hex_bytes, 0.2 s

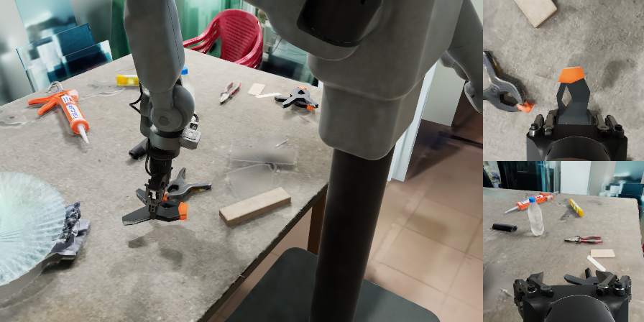R 288 546 1364, -79 58 19, 25 2 97, 89. L -204 706 798, -18 98 2, -12 0 -99, 49. Camera 772, 0 58 82, 100 0 0

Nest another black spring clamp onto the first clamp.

8008008008008008000008427077EE85780A9E1A0E
